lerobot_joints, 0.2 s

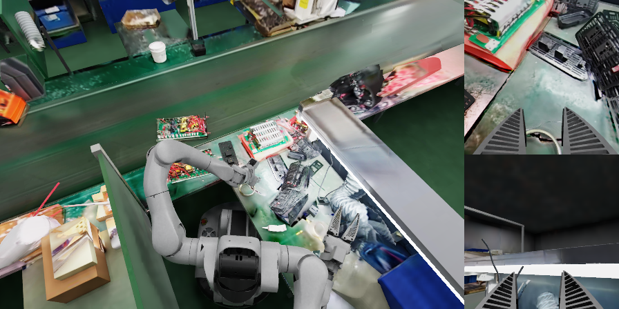R joints -175 11 18 -147 21 50 -2, 220 -437 354, 87 -38 30, -40 -92 0, 59. L joints -37 22 133 -124 -144 0 38, 500 -74 103, 47 -31 -83, -53 -85 2, 52. Camera -200 15 1346, 56 3 -83, 7 -100 1
{"right_j1.pos": -175.4, "right_j2.pos": 10.7, "right_j3.pos": 17.9, "right_j4.pos": -147.4, "right_j5.pos": 20.8, "right_j6.pos": 49.8, "right_j7.pos": -1.5, "right_grip.pos": 49, "left_j1.pos": -36.5, "left_j2.pos": 21.7, "left_j3.pos": 133.2, "left_j4.pos": -123.7, "left_j5.pos": -143.9, "left_j6.pos": 0.0, "left_j7.pos": 38.1, "left_grip.pos": 43}

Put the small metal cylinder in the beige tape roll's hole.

{"right_j1.pos": -175.4, "right_j2.pos": 10.7, "right_j3.pos": 17.9, "right_j4.pos": -147.4, "right_j5.pos": 20.8, "right_j6.pos": 49.8, "right_j7.pos": -1.5, "right_grip.pos": 50, "left_j1.pos": -37.9, "left_j2.pos": 20.7, "left_j3.pos": 133.0, "left_j4.pos": -127.4, "left_j5.pos": -137.0, "left_j6.pos": 3.0, "left_j7.pos": 32.2, "left_grip.pos": 45}
